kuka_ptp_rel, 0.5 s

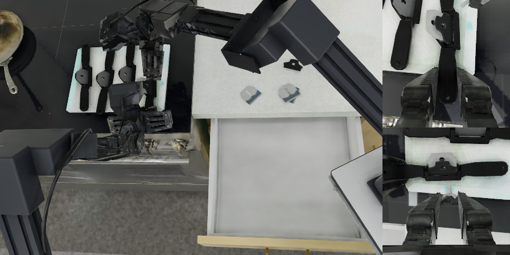R joints 27 56 -33 14 54 -48, 510 4 77, 8 27 -96, 92 -39 -3, 23. L joints -30 46 25 -12 -29 8, 447 63 27, 67 -28 -69, -38 -93 0, 24. Camera 2 3 850, 39 -2 -92, -42 -90 -16

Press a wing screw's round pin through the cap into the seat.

R: PTP_REL {A1 0.52, A2 1.93, A3 -2.94, A4 -0.10, A5 1.72, A6 -0.21}
R: GRIP(19.4)
L: GRIP(12.4)
